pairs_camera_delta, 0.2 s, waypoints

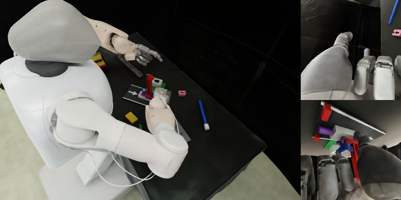R 32 -8 1136, -9 24 97, -56 79 -25, 58, tips -54 -63 201, -50 -132 201, -22 -78 97, -3 -80 91, 16 -85 80. L 47 -219 1084, 83 50 -26, 21 15 97, 52, tips -49 67 198, -48 130 199, -25 78 97, -3 80 93, 15 86 83. Camera 950, -1 -61 -79

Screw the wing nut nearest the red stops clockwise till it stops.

R: position x=+3 y=+5 z=-4 rotation rx=+0.2 ry=-0.1 rz=+0.0 grip=+3 thumb thumb_x=+0 thumb_y=-1 thumb_z=+0 index index_x=+0 index_y=+1 index_z=+0 | L: position x=+0 y=+0 z=+0 rotation rx=+0.0 ry=+0.0 rz=-0.1 grip=+1 thumb thumb_x=+0 thumb_y=+1 thumb_z=+0 index index_x=+0 index_y=+0 index_z=+0 middle middle_x=+0 middle_y=+0 middle_z=+0
